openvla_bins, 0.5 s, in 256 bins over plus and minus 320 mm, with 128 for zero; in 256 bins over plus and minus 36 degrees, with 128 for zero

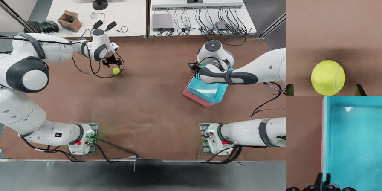R 421 -185 887, 21 17 96, 84 47 -27, 5. L -255 -251 987, 2 33 94, 100 -1 -1, 85. Camera 939, -2 -33 -94

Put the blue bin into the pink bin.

128 131 135 128 128 128 0 128 128 128 128 128 128 255
